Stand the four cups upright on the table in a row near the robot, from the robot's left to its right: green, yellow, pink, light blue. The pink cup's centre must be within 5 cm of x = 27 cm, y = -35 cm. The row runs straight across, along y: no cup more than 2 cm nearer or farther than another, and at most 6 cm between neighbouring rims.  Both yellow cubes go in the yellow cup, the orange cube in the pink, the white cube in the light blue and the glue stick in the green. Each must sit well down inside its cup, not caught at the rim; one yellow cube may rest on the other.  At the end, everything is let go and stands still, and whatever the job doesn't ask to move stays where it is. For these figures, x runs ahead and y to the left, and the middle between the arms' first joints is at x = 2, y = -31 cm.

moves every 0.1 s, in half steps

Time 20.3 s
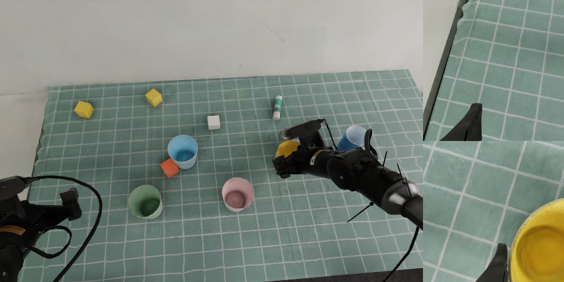C564 R551658319481587545592500539073 L417631282480576561596502529100

R496476502500496498506
R492454501500494498500
R449444515500486498500
R408440526502478500500
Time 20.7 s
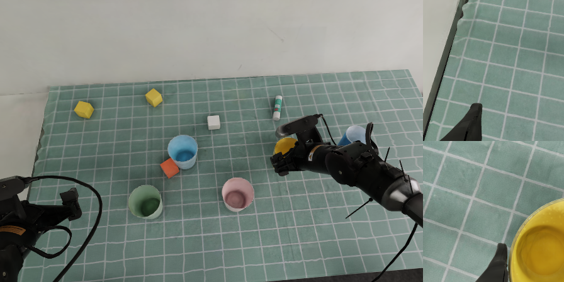C564 R546653320480588544590499543073 L417631282480576561596502529100

R364456521504468500500
R339478509500462500500
R331490479498456500500
R331492455498454500500
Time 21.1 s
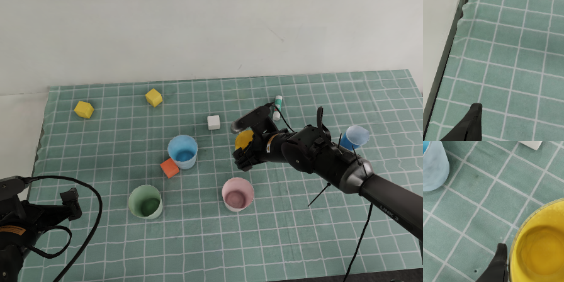C564 R520649320471587539579499562073 L417631282480576561596502529100

R343492421500452500500
R350492400500452500500
R376498378500456500500
R399502365500460500500
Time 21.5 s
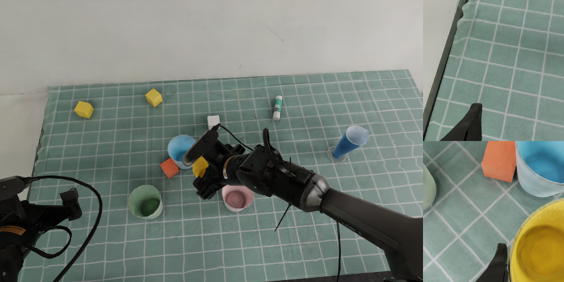C564 R496650303461587530559499581073 L417631282480576561596502529100

R433520393498472500500
R459540427500482500500
R482542469500492502500
R493536491
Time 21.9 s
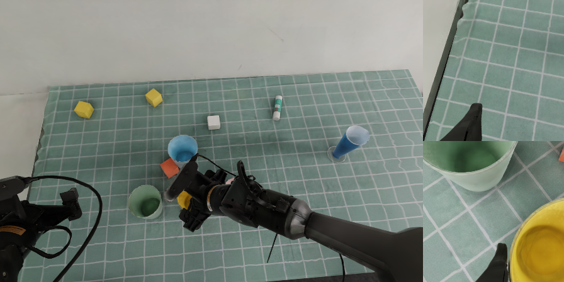C564 R489656291459588525550499587073 L417631282480576561596502529100

R496518500
R496504502
hold
hold
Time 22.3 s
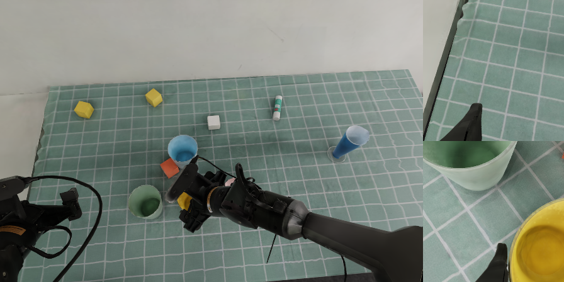C564 R489657291458587525550499587073 L417631282480576561596502529100

hold
R500500502500500500520
R500500502500500500520
R498500500500498500512
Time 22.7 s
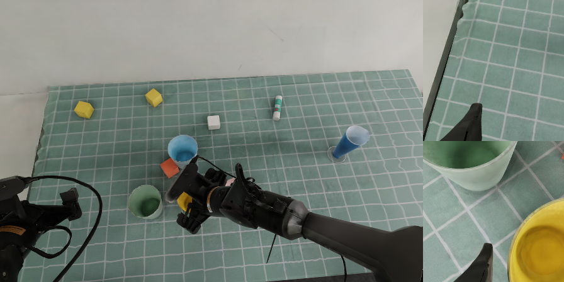C564 R489657291458587525550499587091 L417631282480576561596502529100

hold
hold
hold
R508476497500502500509
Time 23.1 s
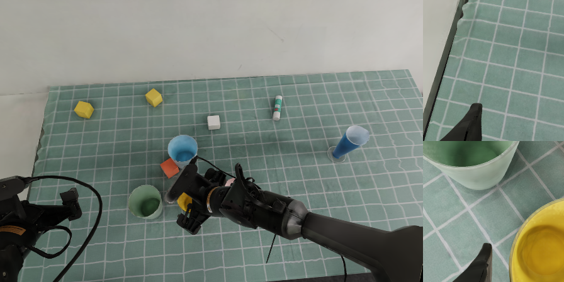C564 R489658291458587525549499587094 L417631282480576561596502529100

R519454491500502500509
R528424500500506500505
R533398510500510500500
R523402552502516500500
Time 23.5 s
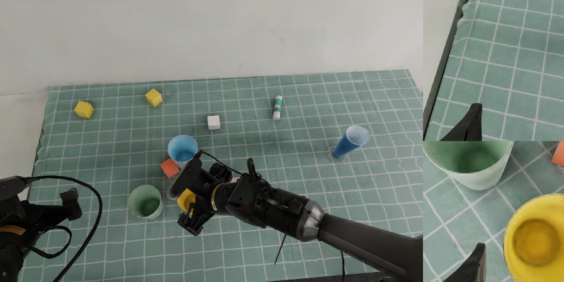C564 R491648291459588525551500586100 L417631282480576561596502529100

R514416589502522500500
R500442618502522500500
R491470630500522498500
R487502601498516496500
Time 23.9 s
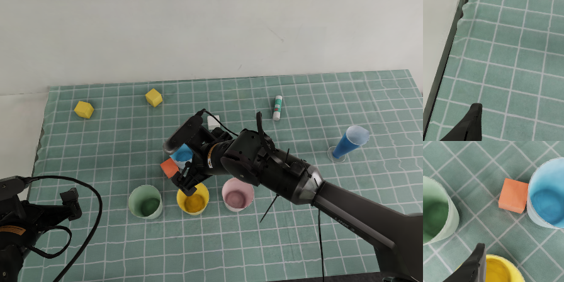C564 R490638310460586532561499579100 L417631282480576561596502529100

R488522567498510496500
R494520532498504496500
R499510512
R504498506
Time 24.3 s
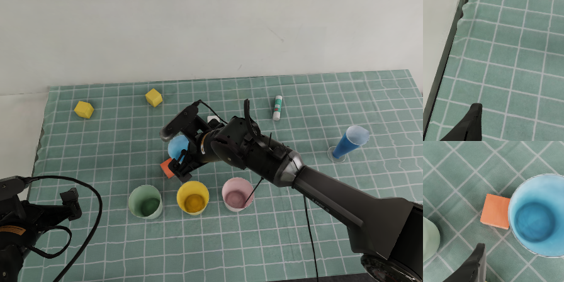C564 R488642316462587532563499577100 L417631282480576561596502529100

R506494504
R506494504
R506494504
R504494502
R504496500
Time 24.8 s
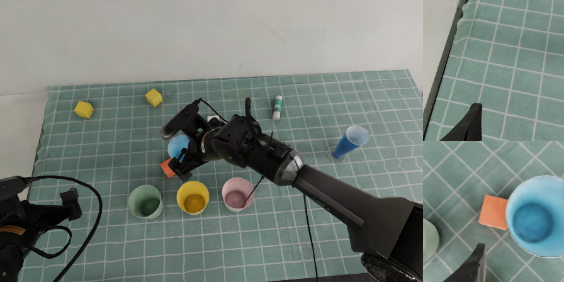C564 R488641316463587532564499577100 L417631282480576561596502529100

hold
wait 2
R491520509
R481542519
R468568530
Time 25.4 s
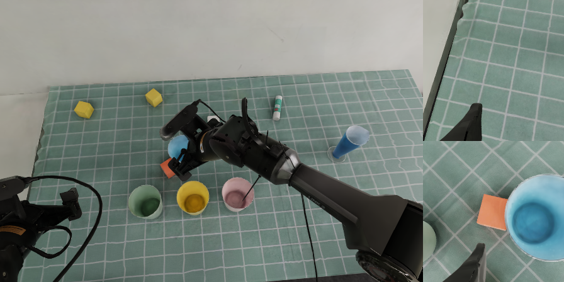C564 R487645317464588531564499577100 L417631282480576561596502529100

R460584535
R464570532
R470550526
R481522517
